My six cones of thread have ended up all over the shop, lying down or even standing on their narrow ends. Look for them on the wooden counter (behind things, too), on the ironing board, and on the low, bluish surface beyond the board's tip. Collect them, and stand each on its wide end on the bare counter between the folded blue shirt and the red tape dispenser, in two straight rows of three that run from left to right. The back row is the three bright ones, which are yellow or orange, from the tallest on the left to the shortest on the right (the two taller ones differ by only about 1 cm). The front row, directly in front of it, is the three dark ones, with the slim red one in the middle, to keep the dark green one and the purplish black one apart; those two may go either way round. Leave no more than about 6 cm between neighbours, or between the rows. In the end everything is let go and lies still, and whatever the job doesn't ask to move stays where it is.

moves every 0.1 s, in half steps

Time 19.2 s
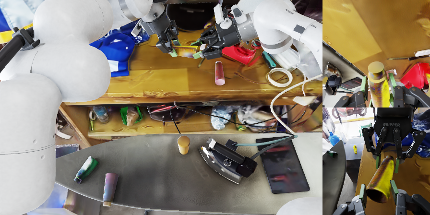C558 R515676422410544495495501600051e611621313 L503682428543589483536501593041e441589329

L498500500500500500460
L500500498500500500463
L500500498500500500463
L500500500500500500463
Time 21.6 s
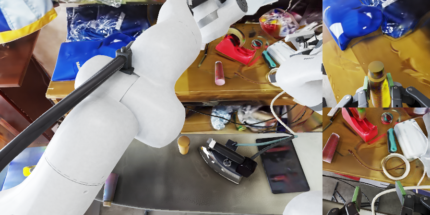C558 R592683393484583554596501526070e604557279 L495681437436570533546501589037e478600316

R523506489496512499500 L497498508529508553490
R515504494 L493500509530506549490
R506500499 L493508511527506543490
R504500500 L493514511525506539490
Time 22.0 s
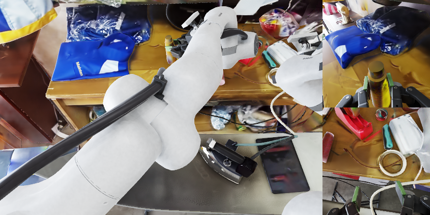C558 R594684392486584553597501523070e602556279 L493683439420537547551501586037e486613313

R504500500 L497518508515504520490
R506500499 L500524504505502505490
R504500500 L500514504
L502514504
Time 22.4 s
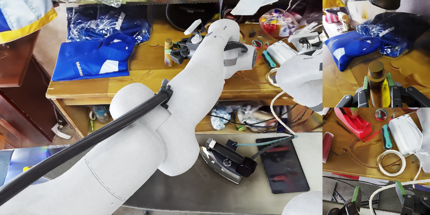C558 R594684392486583553597501523070e602556279 L492687439418530549552501586037e487621313

L504514501
L504506500
hold
hold
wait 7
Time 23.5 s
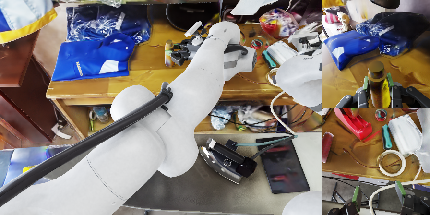C558 R594684392487583554597501523070e602556279 L493689439418530549552500586037e486623313

R500500500500500500488 L500504500500500500533
R500500500500500500488 L500504500500500500533
R500500500500500500490 L502498498500498498533
L504486498500498498526
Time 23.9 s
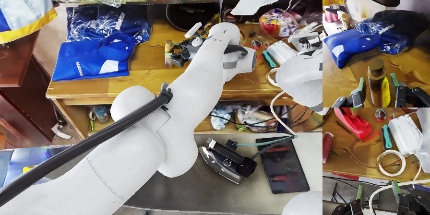C558 R594684392487583554597501523058e602556279 L493689439418531549551500586057e486622313

L507476493487494479518
L508476487477488463509
R497488504496498499500 L489470493472484451500
R493474511492496497500 L477478497471484447500
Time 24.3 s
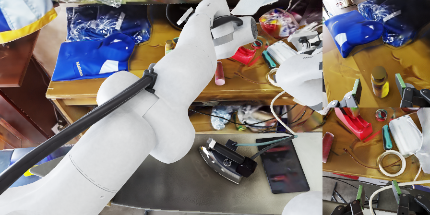C558 R594682393487584552597501524058e599555280 L494684437428560535543500590070e481609316

R472470520479496493500 L458490499473486445500
R453480524471496492500 L446480501475486445500
R424498534467498492500 L416474502477486446500
R454508522479500495500 L443486499488492469500
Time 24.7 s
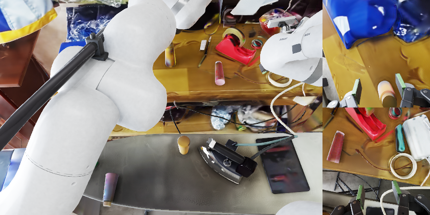C558 R582679398489593535596501527058e582551284 L481680439453587516533500594070e466591321

R456520522479502493500 L432486500488492467500
R429524525473506491500 L422484486488492465500
R380522541465510490500 L368464490485492458500
R382518543465518490500 L363464471490496465500
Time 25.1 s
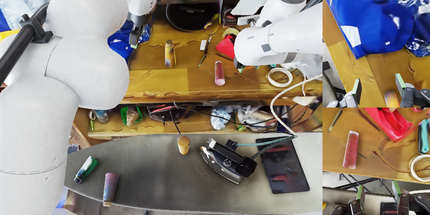C558 R562683403495599516598501521058e574556295 L459675438477597506527501596070e450577320

R406522538467524492500 L395474452490500471500
R415530543467532494500 L405476433494502481500
R417538545467538496500 L396468422496504482500
R461542543477526497500 L406470407497506488500
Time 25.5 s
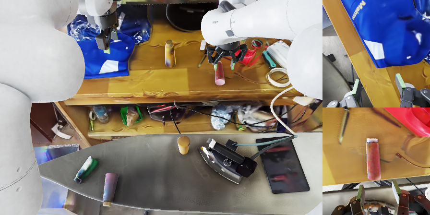C558 R544690411500600494600500499058e567569309 L437669425491600502528501596070e437562310

R493538537490514499500 L417474397497508492500
R510518515498508500500 L424474392500512496500
R504502501 L426474390502512498500
R500494498 L429474384500514500500
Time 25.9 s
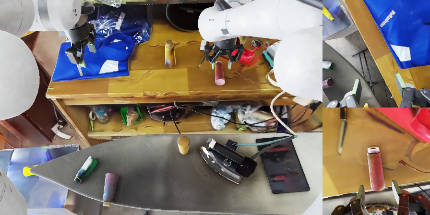C558 R544694415499600492600500494058e566576314 L421663403494600501535501594070e430549292

R501498496 L431476384500516500500
R504502498 L437476383500518502500
L437478381502522504500
L441478384503532506500
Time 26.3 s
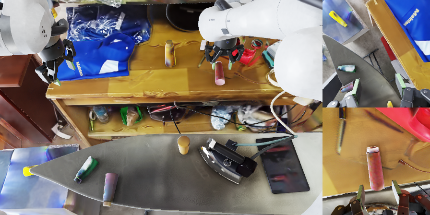C558 R544694415499600491600500494058e566576314 L407657380493600503549501587070e427541272

L442480386505542505500
L463488426502536504500
L485496462502528502500
L501504494500514502500
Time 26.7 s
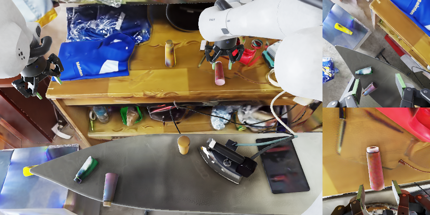C558 R544694415499600491600500494058e566576314 L401655368492599507568500574070e426539256

L500504496
L497502494
L500502496
L500502496
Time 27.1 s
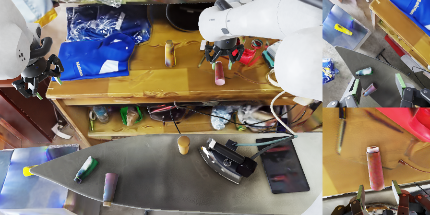C558 R544694415499600491600500494058e566576314 L400655367492599507568500574070e426539256

hold
hold
hold
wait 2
R499514504
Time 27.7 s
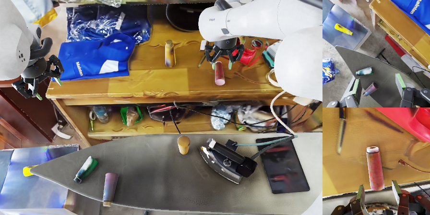C558 R544694415499600491600500494058e566577315 L400655367492599507568500573070e426539256

R499528510
R498548520498500500500
R497558527
R499548522
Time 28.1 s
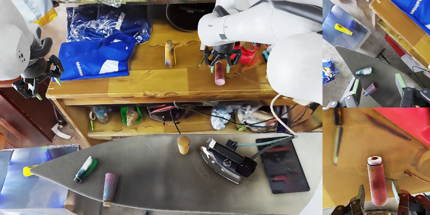C558 R544704418499599490600501494058e566584319 L400655367492599507568500573070e426539256

R500534514
R501514508
R501510506
R500506504
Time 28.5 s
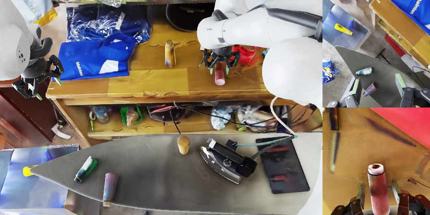C558 R544707419499599490600500494058e565587321 L400655367492599507568500573070e426539256

hold
hold
hold
R500500500500500500460 L498490496505496505500
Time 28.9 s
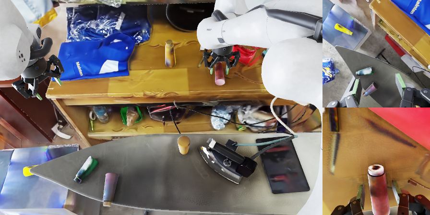C558 R544707420499600490600500494057e565588321 L400655367491599508567500574070e426539255

R500500500498500500460 L497480490509490511500
R500500500498500500460 L463514480517478522500
R498500500500500500460 L427558477522468530500
R498502500500500500464 L405598482518468528500
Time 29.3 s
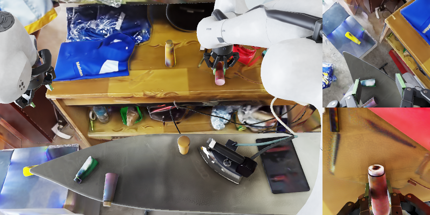C558 R544707420499599490600500494034e565588321 L390661363474595516553500585070e427539254

R500502500500500500467 L410598487513470521500
R500498498500502500467 L406590493508472517500
R500492498502504500467 L410588491508476515500
R496476499516518496490 L410590489506476515500
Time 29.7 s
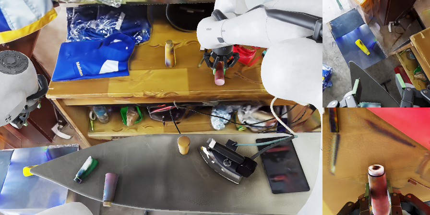C558 R544706420499600492599500490034e564586320 L372681359460590514534500594070e420542273

R492462499528532495490 L406590491504476514500
R477454497535540492490 L402592492503476512500
R466460502539544487490 L400592490503476510500
R447460515538542483490 L400592486503478508500
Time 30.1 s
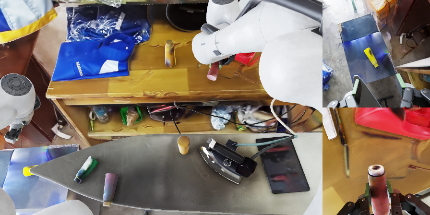C558 R538698422507598517592500461034e557574312 L352700356451587507517501599070e408552292

R433458516534540482490 L404592488503478506500
R424454518534536480490 L406596489500478504500
R418456518533532476490 L408598489500478504500
R408466509537526471490 L414604490500478500500
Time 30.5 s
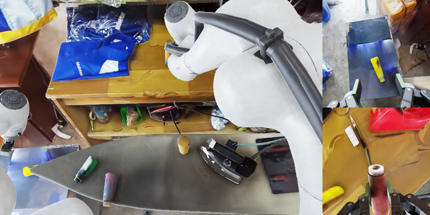C558 R520689424527590536579500439034e538573306 L333720352448585499499501600070e396568306

R406470506540522465490 L420608490502478500500
R413484497547514460490 L439620493501480496500
R420492490549510458490 L455628497501482494500
R440500489549506456490 L487634506501484492500
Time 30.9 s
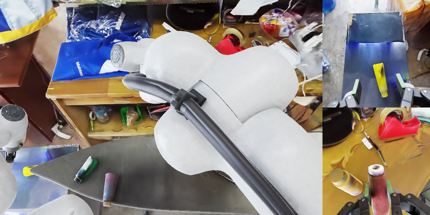C558 R502686422553563557573500432034e514582297 L322746349451587492485501599070e386590315

R453500494549504456490e397594452 L505632509503488492500
R470502500549504456490e412608458 L528628515503492494500
R478504499547502456490 L536622516501494496500
R490512503541502461490 L530590514
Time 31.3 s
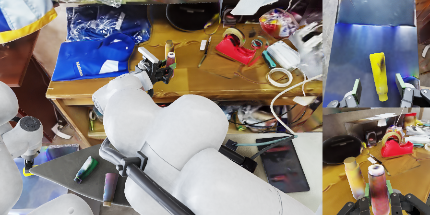C558 R496687420568521570572500430034e497603289 L329771350456589490480501598070e382611320

R495516509536502467490 L520560512
R497524508520502481490 L505522507
R495528505507500495490 L500508502
R500520504 L498500502
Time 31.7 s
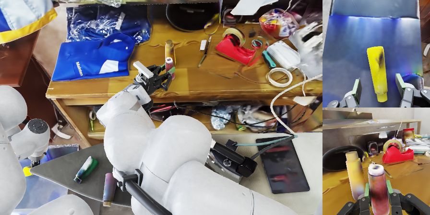C558 R495693421570504571571500430034e495619289 L330777351456589490480501598070e383617321

R502516504
R498516502
R498516500
R500516502
